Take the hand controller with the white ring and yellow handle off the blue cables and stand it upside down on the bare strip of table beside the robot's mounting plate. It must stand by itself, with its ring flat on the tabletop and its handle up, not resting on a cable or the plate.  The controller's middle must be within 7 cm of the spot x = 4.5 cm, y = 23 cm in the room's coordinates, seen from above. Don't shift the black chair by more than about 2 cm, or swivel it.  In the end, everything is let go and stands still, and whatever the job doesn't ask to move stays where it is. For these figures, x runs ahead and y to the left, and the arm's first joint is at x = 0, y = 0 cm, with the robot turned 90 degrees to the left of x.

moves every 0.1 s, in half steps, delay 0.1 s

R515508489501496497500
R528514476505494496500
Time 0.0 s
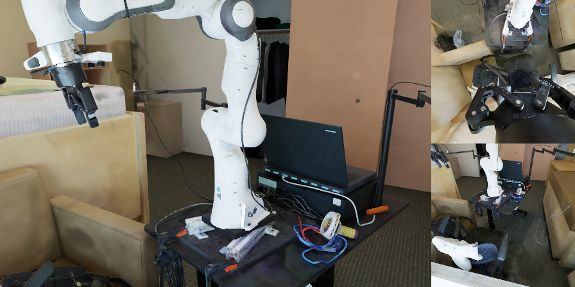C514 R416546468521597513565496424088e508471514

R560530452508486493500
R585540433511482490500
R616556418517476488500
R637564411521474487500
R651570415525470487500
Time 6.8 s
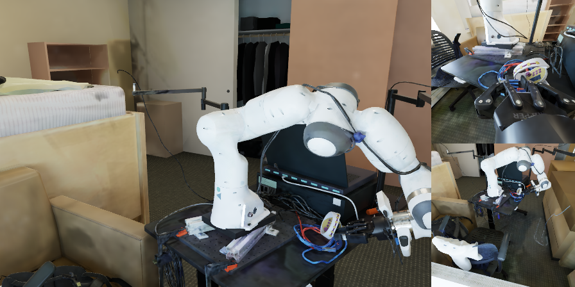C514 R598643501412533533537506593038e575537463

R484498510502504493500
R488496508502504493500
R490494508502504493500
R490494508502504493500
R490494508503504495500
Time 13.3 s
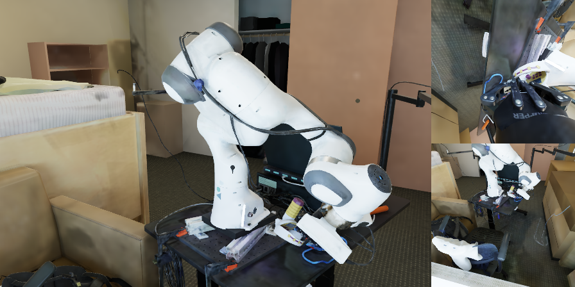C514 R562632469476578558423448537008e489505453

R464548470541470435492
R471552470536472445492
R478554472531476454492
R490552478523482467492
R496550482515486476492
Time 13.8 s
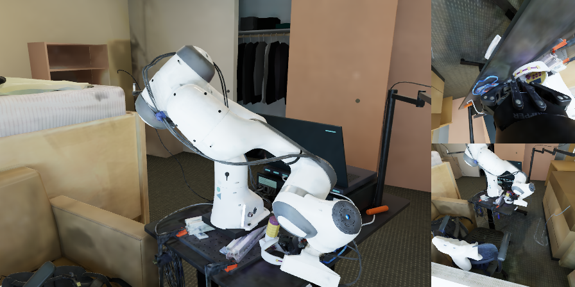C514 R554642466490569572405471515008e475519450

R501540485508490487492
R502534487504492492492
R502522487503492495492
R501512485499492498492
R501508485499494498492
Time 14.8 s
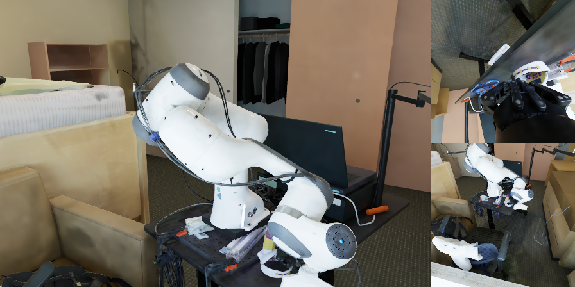C514 R554647464491567573404475511008e473526448

R501502496
hold
hold
hold
hold
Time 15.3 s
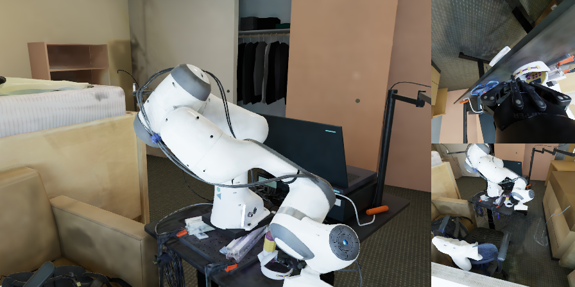C514 R554648464490567573404475510008e474527447

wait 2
R498506501
R498512501501502502492
R499518498501504502492
R501520497499504503492
R505522496
R508520497
R509516497
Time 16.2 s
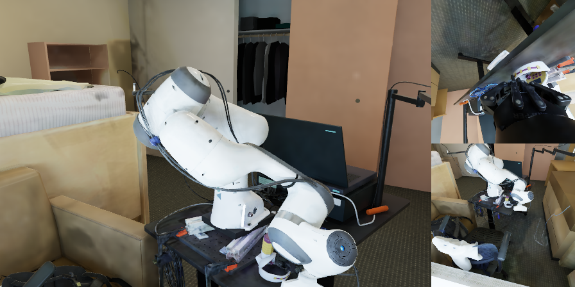C514 R553650464490567574404474510008e474528447

R511510496
R511508496
R511506496
R509506497
R510506499
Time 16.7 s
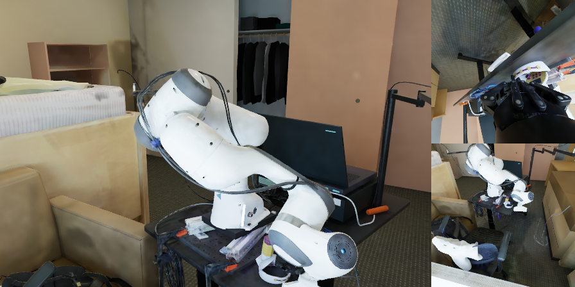C514 R554651463490567574404474511008e474529446

R506504500
R506504500
R504504501
R504502501
R504502501
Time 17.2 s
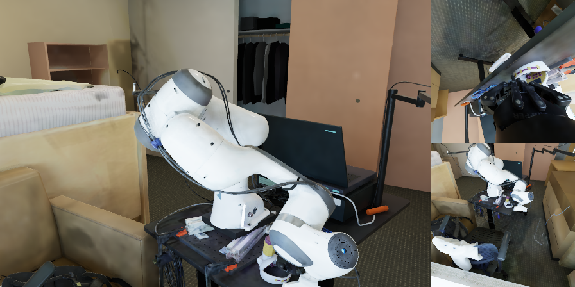C514 R554651463490567574404473512008e475529446

R504502501
R504502501
R503502501
R503502501
R503502501
R502502499
R502502499
R502502499499502498514
R502502499499502498514
R502502499499502498513
R497500503501500502505
R497498503
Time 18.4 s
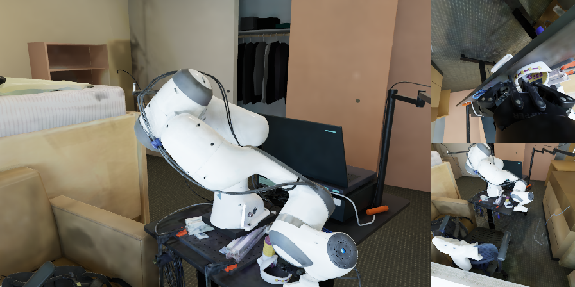C514 R555652463492568573404474513022e475529446

R495498504
R495498504
R495498504
R495498504
R495498504
R495498504
R497486499
R497474492
R500444475503498501514
R502416457502498499514
R502392438503498501540
R498384425501498502540
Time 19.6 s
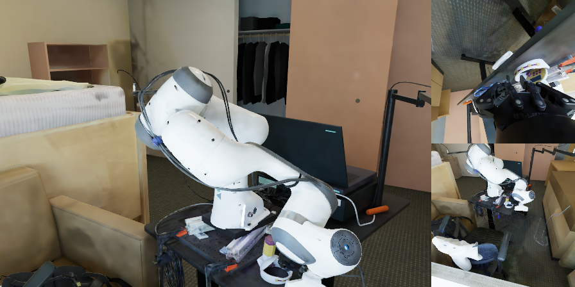C514 R557646459492568573404474513036e475527447

R494400432502498499540
R492418446504498499540
R491444467506498498536
R490462484506498498527
R492472494505496496518
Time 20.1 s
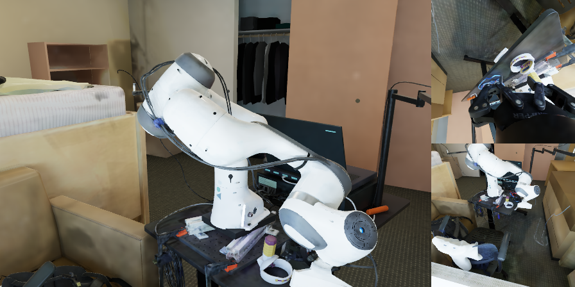C514 R557635450491569572405472515084e476521448

R493474498507496496509
R493474498507496496500
R493474498506498498500
R494476496
R496482493
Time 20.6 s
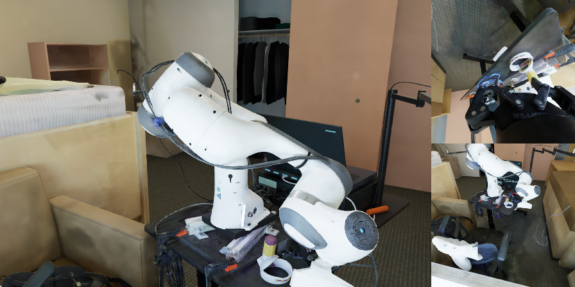C514 R557633450491567573405473513088e476520449

R496490495
R497496497
hold
hold
hold
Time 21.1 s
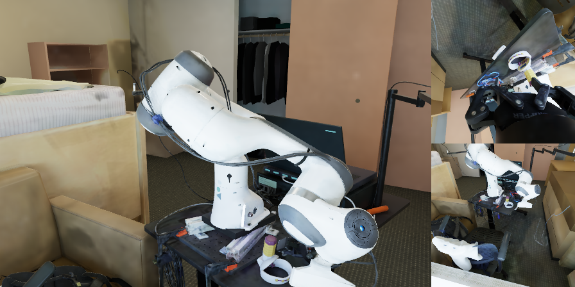C514 R556632450491567573404473513088e476520449

hold
hold
hold
hold
hold
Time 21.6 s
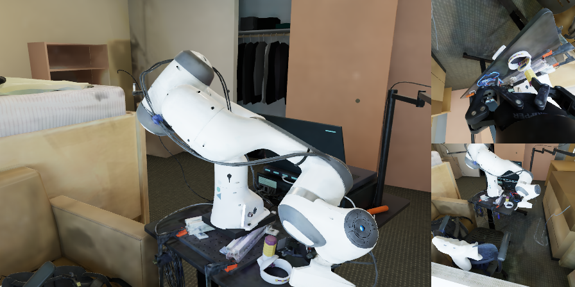C514 R556632450491567573404473513088e476520449

hold
hold
hold
hold
hold
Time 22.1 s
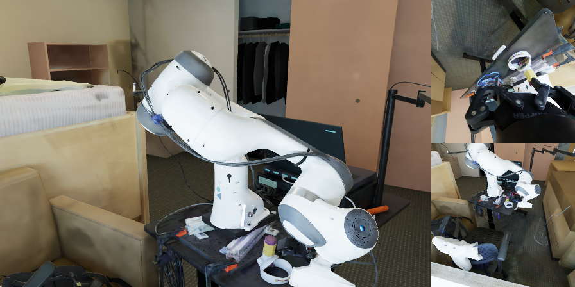C514 R556632450491567573404473513088e476520449

done
